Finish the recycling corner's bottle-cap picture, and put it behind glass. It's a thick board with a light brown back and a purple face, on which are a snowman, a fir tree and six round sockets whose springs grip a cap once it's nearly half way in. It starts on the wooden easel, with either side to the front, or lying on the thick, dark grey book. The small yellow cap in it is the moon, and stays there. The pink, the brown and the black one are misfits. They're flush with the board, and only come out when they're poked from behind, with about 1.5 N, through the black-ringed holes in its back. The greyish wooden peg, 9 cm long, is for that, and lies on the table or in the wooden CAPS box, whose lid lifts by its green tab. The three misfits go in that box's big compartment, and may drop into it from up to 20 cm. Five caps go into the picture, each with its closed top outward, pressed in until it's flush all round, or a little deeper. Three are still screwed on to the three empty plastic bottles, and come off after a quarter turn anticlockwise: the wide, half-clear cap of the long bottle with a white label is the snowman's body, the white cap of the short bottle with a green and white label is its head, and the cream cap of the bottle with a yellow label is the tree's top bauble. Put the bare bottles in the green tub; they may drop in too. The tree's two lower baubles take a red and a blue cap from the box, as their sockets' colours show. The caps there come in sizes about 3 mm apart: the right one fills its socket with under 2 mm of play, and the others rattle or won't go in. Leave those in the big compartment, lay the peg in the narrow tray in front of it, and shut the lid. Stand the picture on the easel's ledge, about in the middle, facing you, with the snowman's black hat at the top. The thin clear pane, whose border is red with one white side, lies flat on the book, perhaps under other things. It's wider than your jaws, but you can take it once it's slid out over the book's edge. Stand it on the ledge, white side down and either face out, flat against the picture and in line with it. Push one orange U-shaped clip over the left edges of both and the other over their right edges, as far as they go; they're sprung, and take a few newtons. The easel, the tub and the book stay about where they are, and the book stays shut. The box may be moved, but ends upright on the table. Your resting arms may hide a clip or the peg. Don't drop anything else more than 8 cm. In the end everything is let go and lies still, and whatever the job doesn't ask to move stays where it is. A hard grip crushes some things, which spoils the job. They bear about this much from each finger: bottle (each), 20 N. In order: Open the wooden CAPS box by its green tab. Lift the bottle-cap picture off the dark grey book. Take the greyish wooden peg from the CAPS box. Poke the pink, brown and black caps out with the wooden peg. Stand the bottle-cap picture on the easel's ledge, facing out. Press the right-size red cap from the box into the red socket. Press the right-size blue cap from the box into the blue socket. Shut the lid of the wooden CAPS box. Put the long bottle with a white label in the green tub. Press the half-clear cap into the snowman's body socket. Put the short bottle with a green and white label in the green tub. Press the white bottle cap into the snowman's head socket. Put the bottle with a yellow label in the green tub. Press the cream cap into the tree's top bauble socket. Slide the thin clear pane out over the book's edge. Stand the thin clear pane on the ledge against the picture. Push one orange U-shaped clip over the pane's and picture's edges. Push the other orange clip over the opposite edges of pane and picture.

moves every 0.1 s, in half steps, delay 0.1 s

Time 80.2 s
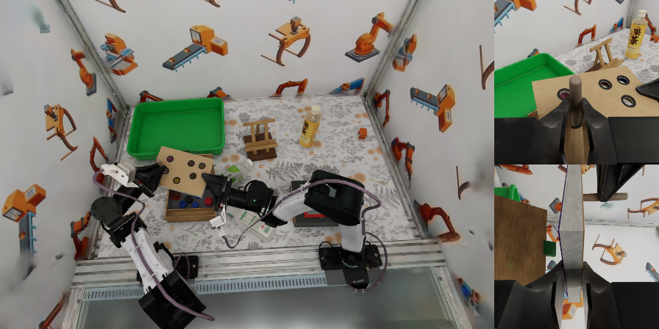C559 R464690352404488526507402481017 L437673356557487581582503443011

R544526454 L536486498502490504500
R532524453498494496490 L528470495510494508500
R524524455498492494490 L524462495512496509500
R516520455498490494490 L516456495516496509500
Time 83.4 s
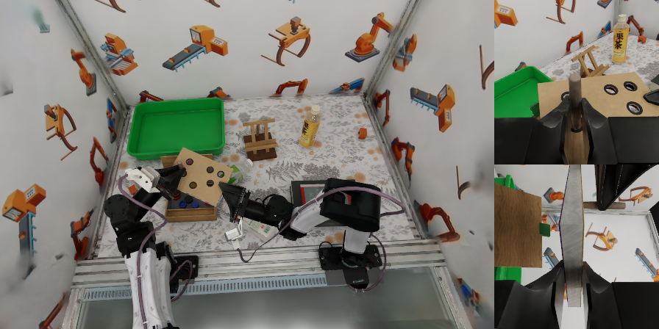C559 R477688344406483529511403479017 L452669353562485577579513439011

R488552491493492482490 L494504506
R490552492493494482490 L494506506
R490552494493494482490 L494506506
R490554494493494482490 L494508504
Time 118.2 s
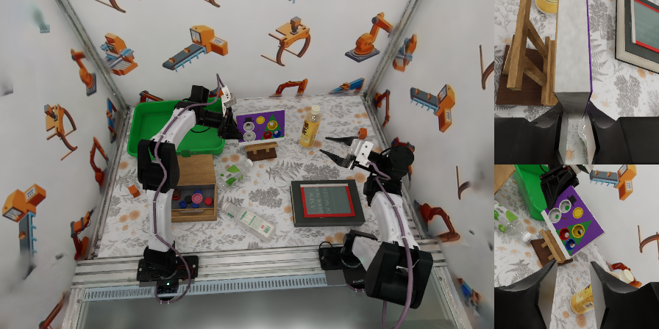C559 R558669370411498546539443572037 L495703409594534501514463408017

L492544536482496493490
L489532520486498493490
L487522515490498492490
L487516511492500492490
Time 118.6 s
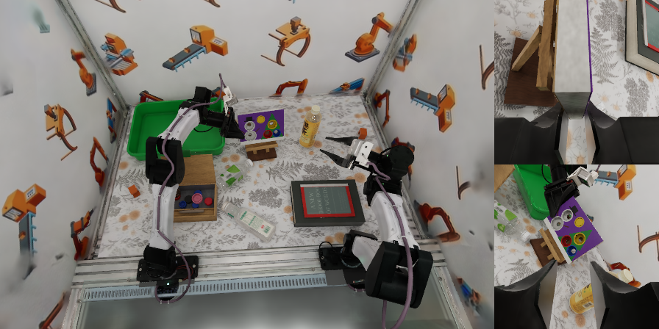C559 R558669371411498546539443572037 L495710414594534501516457411017

L487516511492500492490
L490516510494500494490
L490514508494500494490
L490510506494500494490
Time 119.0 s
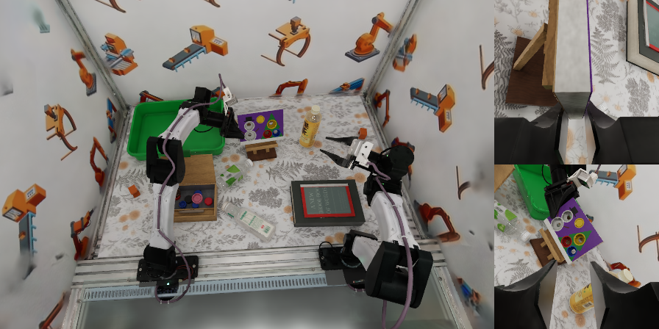C559 R558669371411498546539443572037 L495711414594534501516456411017

L490510506494500494490
L490510506494500494490
L490510506494500494490
L490510506494500494490
L494506502
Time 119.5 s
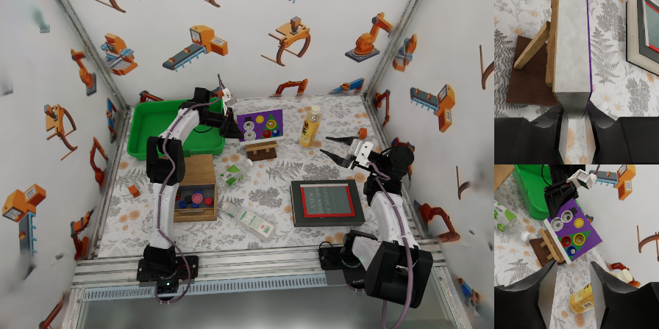C559 R558669371411498546539443572037 L494712415595532500516455412017

hold
hold
hold
hold
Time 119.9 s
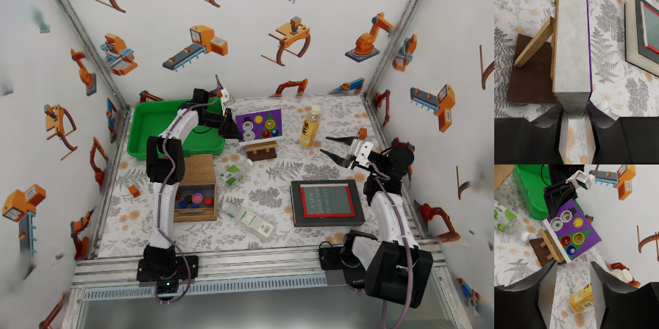C559 R558669371411498546539443572037 L494712415595531500515454413017

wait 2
L502506498
L504512496500502502490
L504514494
L504518494
L506520494
L506526492
L507530488
L504534490
L502532496
L502522502
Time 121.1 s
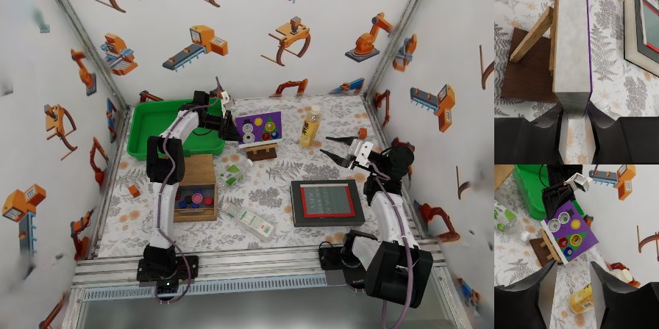C559 R558669371411498546539443572037 L494715414595531499515451414017

L504520502
L504520502
L506520500
L506520500
L504522502
L502518502
L500516502
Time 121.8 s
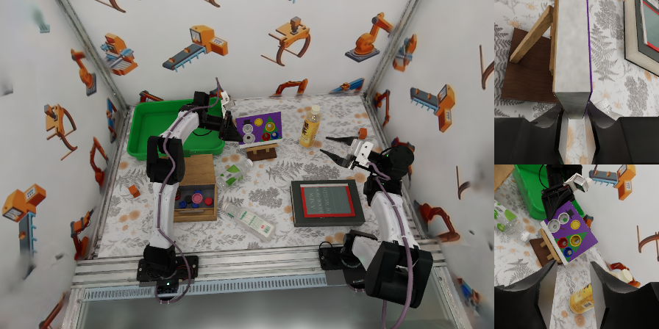C559 R558669371411498546539443572037 L494715414595530499514452414017

L500516502
L498514502
L498512504
L498512502
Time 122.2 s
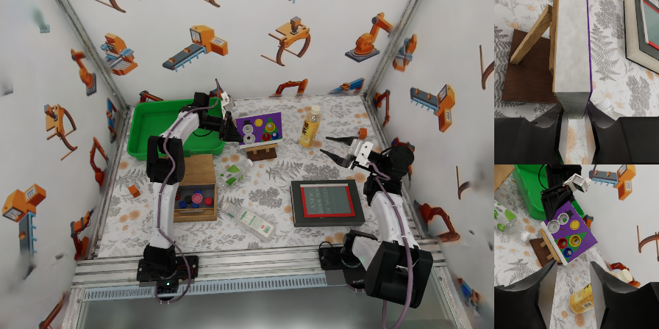C559 R558669371411498546539443572037 L494716414596529499513453413017

L498510502
L498510502
L498508504
L498508504
L498508504
L498508504
L498506502
L498506502
L498506502
L498506502
L498504502
hold
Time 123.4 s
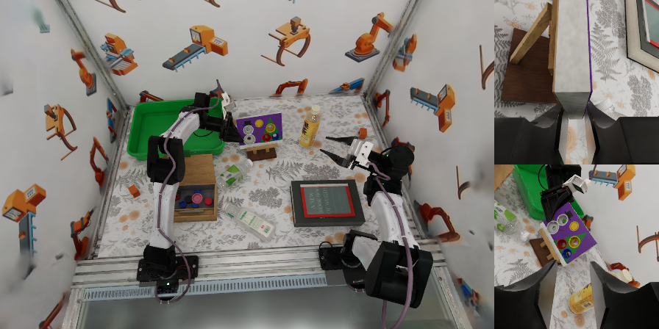C559 R558669371411498546539443572037 L494716414595530499513453413017

hold
L500500500498500500519
L500500500498500500519
L500500500498500500516
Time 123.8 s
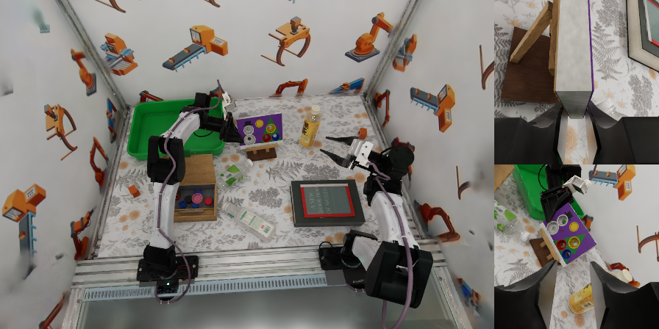C559 R558669371411498546539443572037 L494718414595532499515453413026

L504480494500504492500
L504476496502504492500
L504476496502504492500
L504476496502504494500
L504476496502502494500
L504478496502502494500
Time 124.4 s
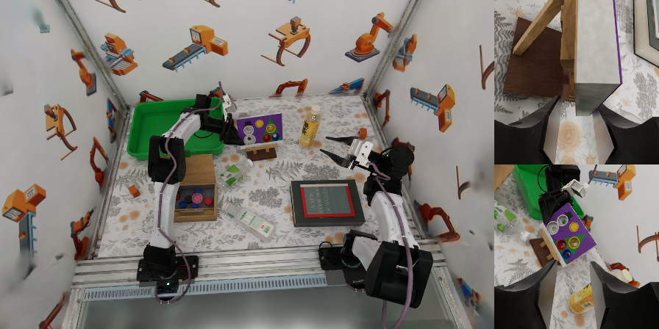C559 R558669371411498546539443572037 L494720414594534500517453413034

L504480494502502494500
L502482496502502494500
L502484496
L500486498
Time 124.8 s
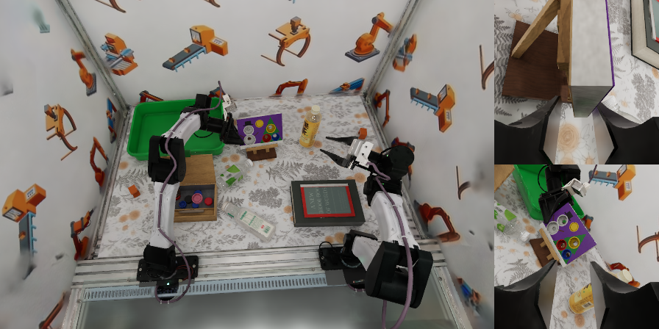C559 R558669371411498546539443572037 L494719414595532499515452413034

L500488498
L500490500
L500490500
L500490500
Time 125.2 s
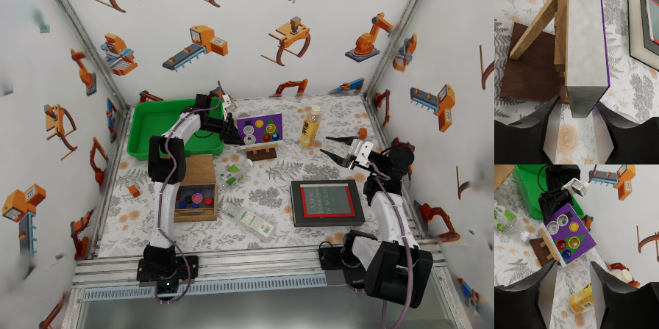C559 R558669371411498546539443572037 L494719414595531498514452413034

L500490500
L500494500
L500498500
hold
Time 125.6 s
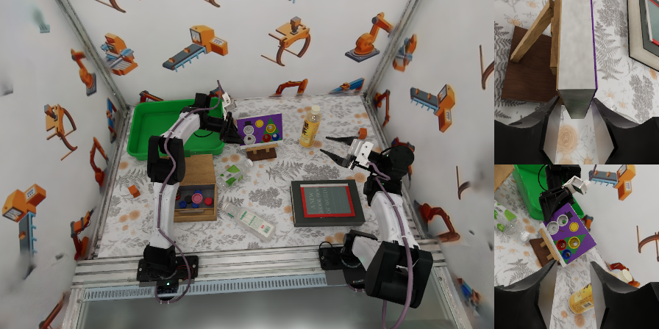C559 R558669371411498546539443572037 L494717414595531499514454413034

hold
hold
L478500489492502502500
L459496478488502503500
L445488481490502504500
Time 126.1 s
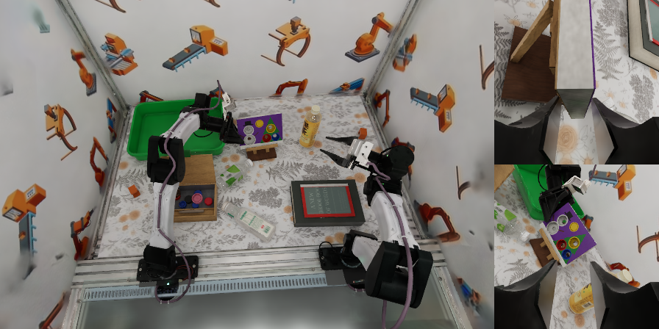C559 R558669371411498546539443572037 L494717413595531499514453413034

L436482491
L449476488504502510500
L461480476509504518500
L484484447509506530500
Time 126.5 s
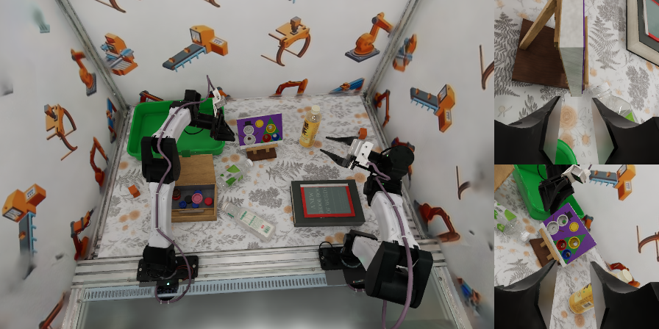C559 R558669371411498546539443572037 L485713414594533500516455412034

L495474432512508539500
L508466418516510543500
L518468415518514543500
L513490433510510537500
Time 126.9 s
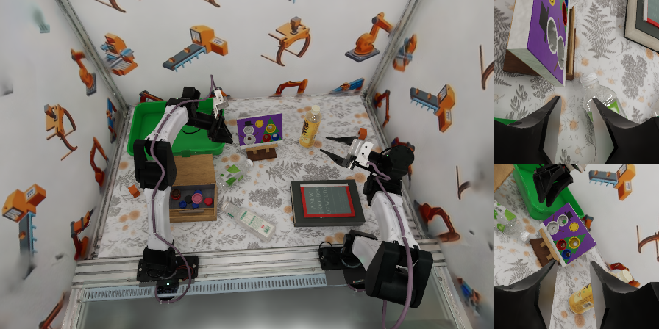C559 R558669371411498546539443572037 L485705405589545502519466408034

L503500434510510535500
L495508428510508537500
L493508432508508534500
L493498428517512531500
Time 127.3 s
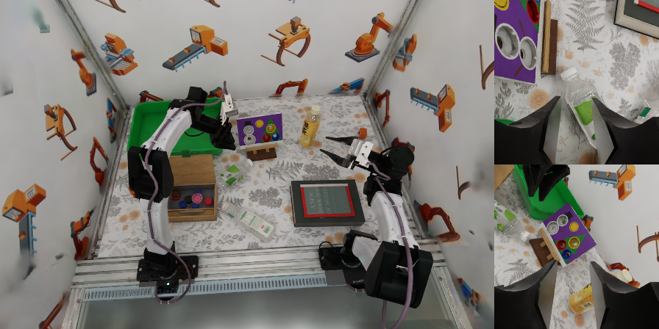C559 R558669371411498546539443572037 L488700394583556501518475405034

L488496423521514529500
L480506419521514529500
L476510421523516527500
L469516425523516525500
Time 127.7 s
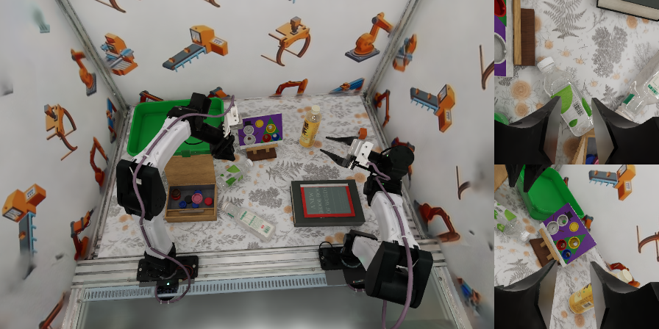C559 R558669371411498546539443572037 L488697380577564501514485402034

L467522438521514523500
L458530450521512527500
L450540456523512529500
L448544460521512531500
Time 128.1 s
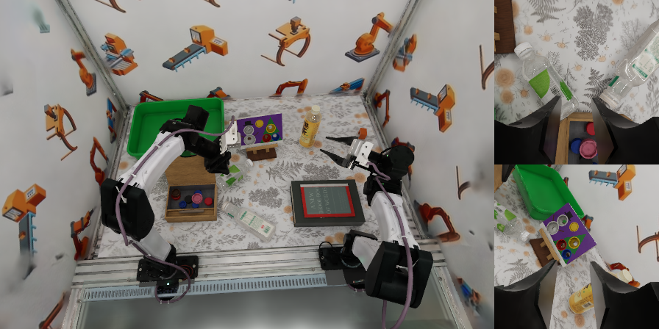C559 R558669371411498546539443572037 L483698368571570502509493401034

L441552467517508531500
L437556477513506533500
L429566479508504534500
L429570485505502532500
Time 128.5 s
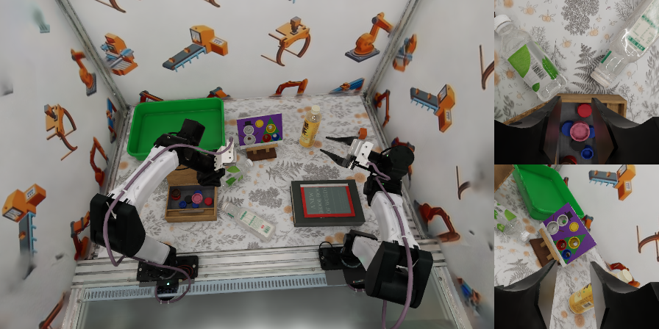C559 R558669371411498546539443572037 L476704359563577503506499400034

L432566491505502528500
L440558497505500524500
L456542502505502518500
L466536506505502516500
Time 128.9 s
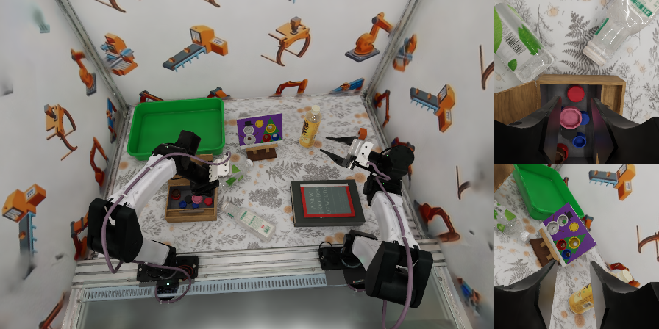C559 R558669371411498546539443572037 L468713355556583502506498400034

L472534509505502514500
L474536507503502514500
L476534507503502512500
L476530509503502512500
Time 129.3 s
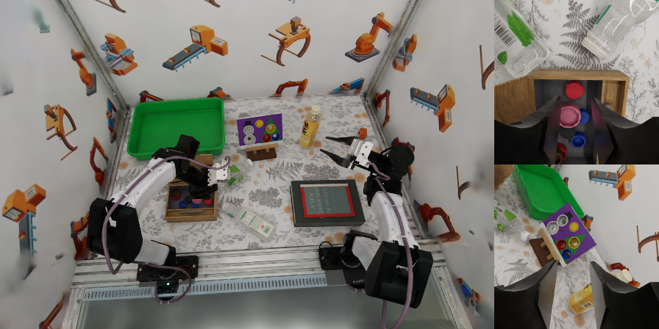C559 R558669371411498546539443572037 L466717354554584502506499400034

L478526509503502512500
L480524509501502512500
L482524507502502510500
L482526505500502510500
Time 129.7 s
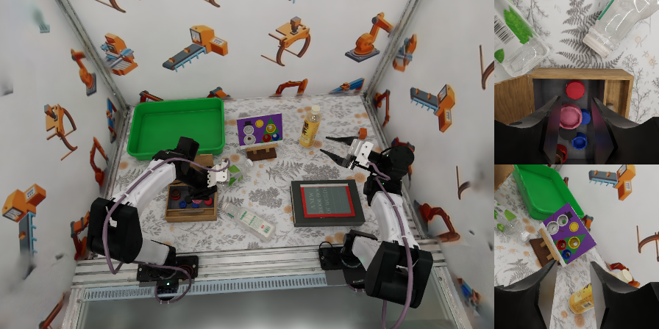C559 R558669371411498546539443572037 L465719355553584503506500400034

L482530503499502512500
L482524503500502510500
L482522505500502510500
L484518505500502510500
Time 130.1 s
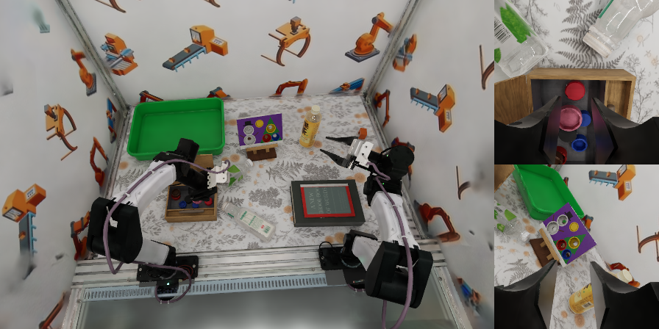C559 R558669371411498546539443572037 L465720354553585504506501400034

L484516505500502510500
L484516503498502510500
L484516503498502510500
L486516501498500510500
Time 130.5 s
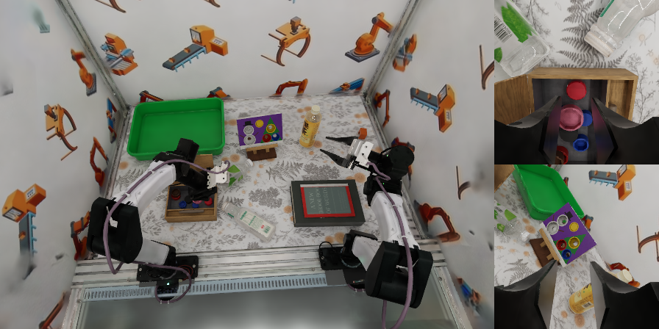C559 R558669371411498546539443572037 L465721355553585504505501400034

L488514499496500508500
L492510500498500506500
L496506498
hold
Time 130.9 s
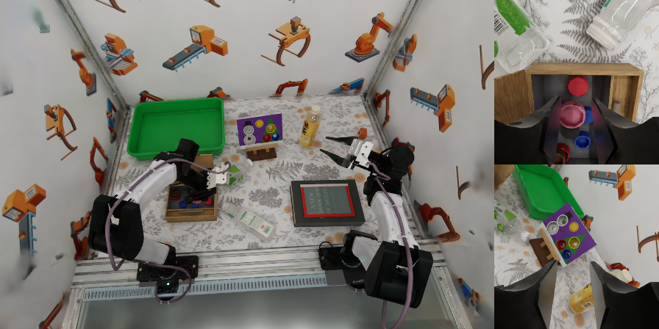C559 R558669371411498546539443572037 L463722355550587504505501400034

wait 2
L504510500
L508522502502500498500
L508532502
L510534504
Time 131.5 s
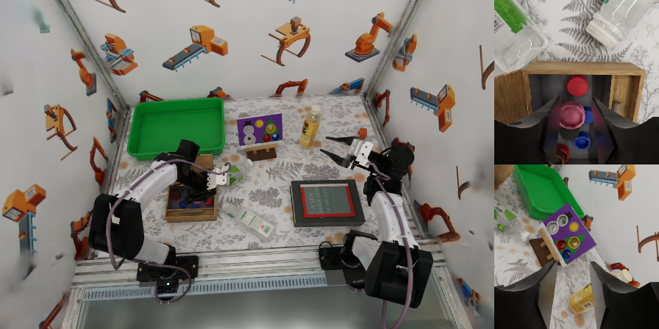C559 R558669371411498546539443572037 L463725355549587503505500400034

L512528509502500498500
L512524509
L510514508
L508512506
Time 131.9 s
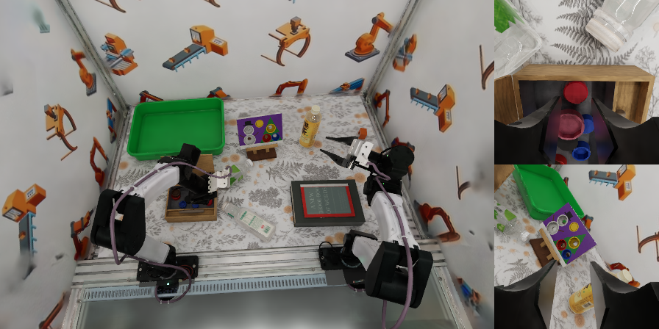C559 R558669371411498546539443572037 L463729355549587502505500400034

L508512504
L508516502
L508516502
L508516502
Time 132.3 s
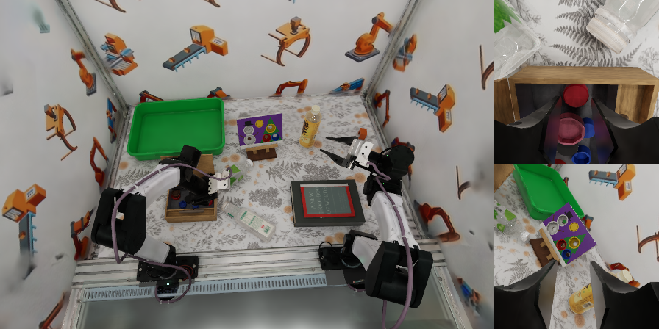C559 R558669371411498546539443572037 L463732355549587503505500400034

L508516502
L508512502
L508506504
L508500504
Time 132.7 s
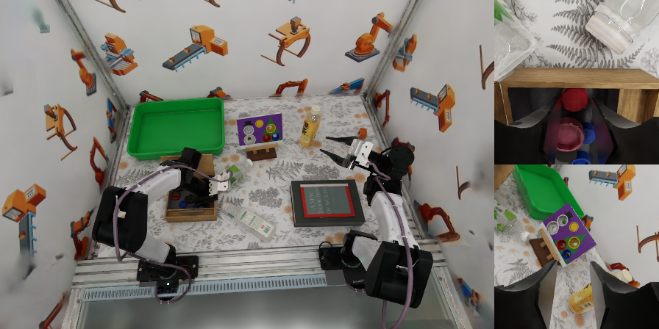C559 R558669371411498546539443572037 L463734354549587503505500400034

L508500502
L508500502
L506500502
L506500500
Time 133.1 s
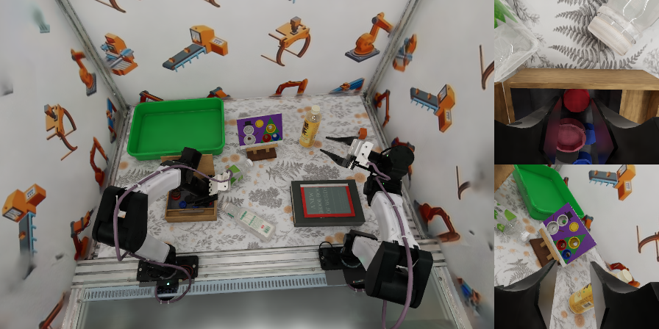C559 R558669371411498546539443572037 L463734355549587503505501400034

L506500498
L506500498
L504500498
hold
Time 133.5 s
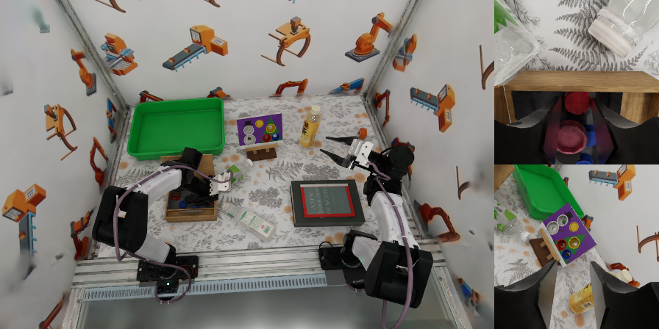C559 R558669371411498546539443572037 L463734355549587504505502400034

hold
L500500498498500500495
L500500498498500500495
L500500498498500500490
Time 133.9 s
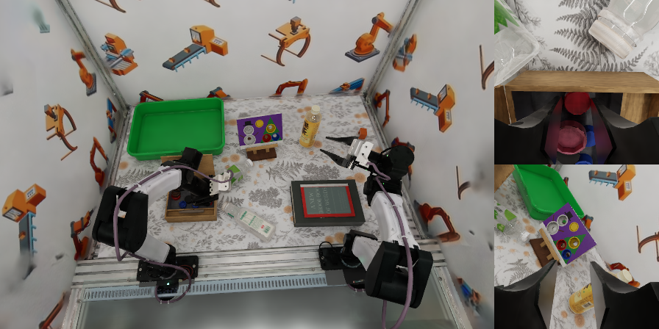C559 R558669371411498546539443572037 L463734355549587504505501400032

L500498500498500500490
L500498500498500500490
L500498500498500500495
L502498500500500500495
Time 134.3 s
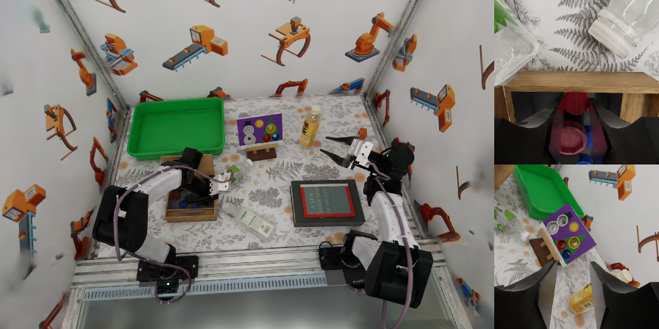C559 R558669371411498546539443572037 L463734355549587504505501400028

L502498502500500498495
L502498502500500498505
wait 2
L500478494496500500500
L497460488494500502500
L502442494498498500500
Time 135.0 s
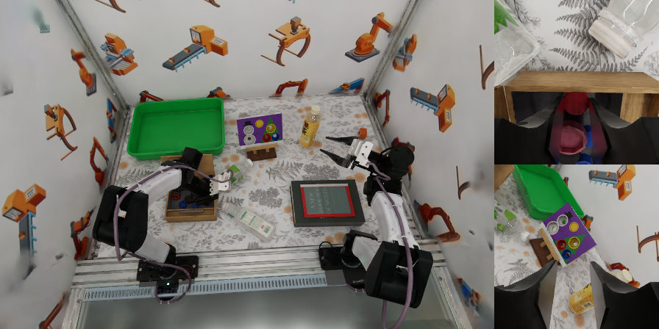C559 R558669371411498546539443572037 L463733355549587503505501400028

L506430502504496498500
L516426505510486492500
L522424507514478491500
L533426516521470483500
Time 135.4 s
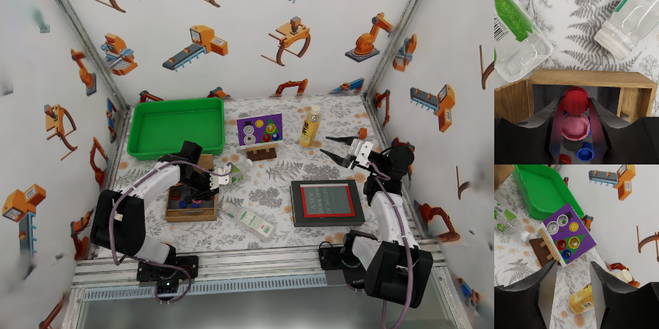C559 R558669371411498546539443572037 L465726357550586507509502400028

L541426530529466477500
L551422562543460476500
L558422587555454477500
L567426607561450477500
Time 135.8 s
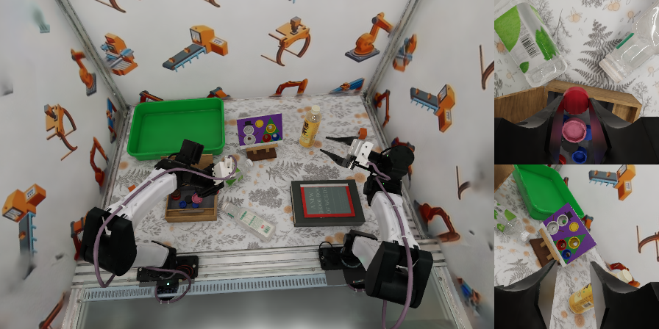C559 R558669371411498546539442572037 L472716359557579523522512403028

L570422623567444473500
L576418636570438467500
L580414642570434459500
L580418642568428451500
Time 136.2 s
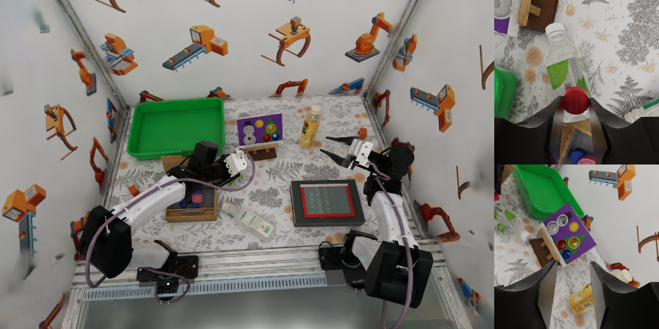C559 R558669371411498546539442572037 L486710371557564551542531415028

L576414640569424443500
L566410629571420435500
L556406621571418429500
L543406602572418425500
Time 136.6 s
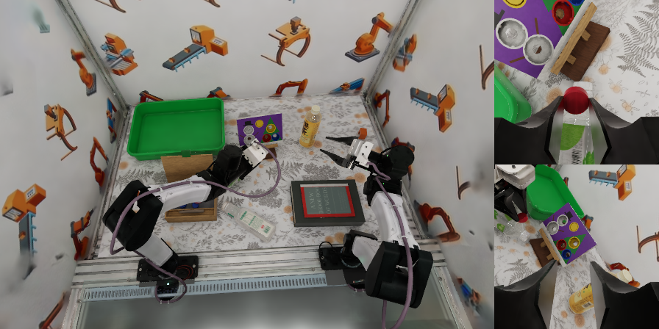C559 R558669371411498546539442572037 L501711386548541578567539438028

L532402590570418421500
L521402571568416419500
L511410555564414419500
L506436536551416430500
